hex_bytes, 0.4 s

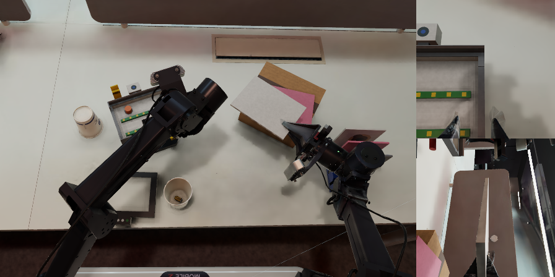R 227 717 359, -79 2 61, 1 -100 3, 5. L -50 763 438, -24 74 62, 92 -2 38, 27. Camera 957, 5 91 41, 100 -6 0

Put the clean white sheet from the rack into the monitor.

80B8008007F38107EDFFF7EB8358B18027FC808B35
